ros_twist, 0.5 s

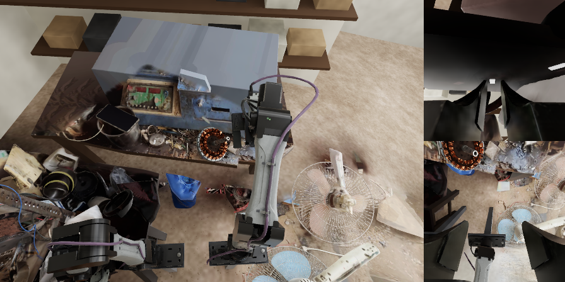R 278 -193 315, 47 2 -88, 2 -100 -1, 87. L 59 339 -60, 30 2 -95, -6 100 1, 22. Camera -112 -42 984, 51 -3 -86, -5 -100 1

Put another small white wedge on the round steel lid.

right_twist: {linear: {x: 0.000, y: 0.000, z: 0.000}, angular: {x: 0.00, y: 0.00, z: 0.00}}
right_gripper: {position: 0.087}
left_twist: {linear: {x: 0.001, y: 0.001, z: 0.002}, angular: {x: -0.01, y: -0.01, z: 0.00}}
left_gripper: {position: 0.007}
